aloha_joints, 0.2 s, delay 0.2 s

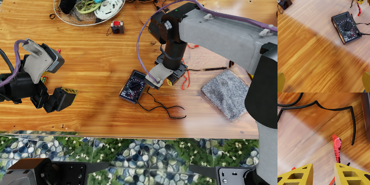R joints 34 130 106 -74 -8 -105, 324 -59 51, -18 5 -98, 65 75 -8, 21. L joints 3 58 51 -50 30 41, 251 241 195, 50 -47 -73, -72 -69 -5, 93. Camera 62 14 572, 38 5 -93, 3 -100 -4
[0.052, 1.006, 0.884, -0.877, 0.520, 0.722, 1.00, 0.600, 2.263, 1.858, -1.288, -0.144, -1.825, 0.22]

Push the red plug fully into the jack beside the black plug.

[0.052, 1.006, 0.885, -0.877, 0.520, 0.722, 1.00, 0.624, 2.240, 1.879, -1.265, -0.197, -1.829, 0.23]
